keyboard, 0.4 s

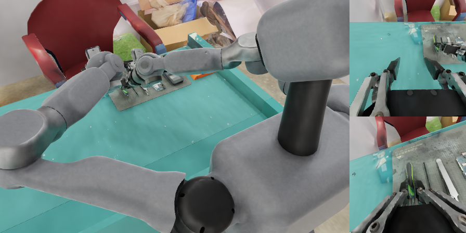R -218 853 1004, -45 75 49, 85 20 49, 16. L -282 734 839, -32 77 56, 87 1 50, 60. Camera 877, 0 71 70, 100 0 0

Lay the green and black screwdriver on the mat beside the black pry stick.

R> f4 x16
